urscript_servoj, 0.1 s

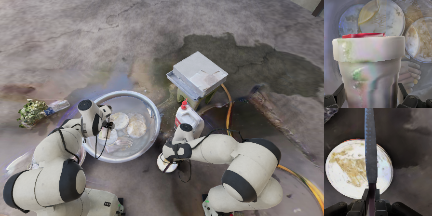R joints 6 -4 35 -159 36 148 50, 255 -66 86, -21 17 -96, -66 -75 1, 12. L joints -10 -13 15 -151 2 145 11, 453 356 193, 13 -4 -99, -14 -99 2, 77. Camera -110 9 1282, 55 -2 -84, -4 -100 0
servoj([0.1048, -0.0717, 0.6174, -2.7707, 0.6329, 2.5757, 0.8797]) # right
rq_move(219) # right
servoj([-0.1810, -0.2241, 0.2584, -2.6331, 0.0329, 2.5353, 0.1869]) # left
rq_move(32) # left

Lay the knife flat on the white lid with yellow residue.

servoj([0.1104, 0.0024, 0.6332, -2.7279, 0.6365, 2.6381, 0.9816]) # right
rq_move(254) # right
servoj([-0.2154, -0.0882, 0.2235, -2.5718, 0.0030, 2.6104, 0.1271]) # left
rq_move(149) # left
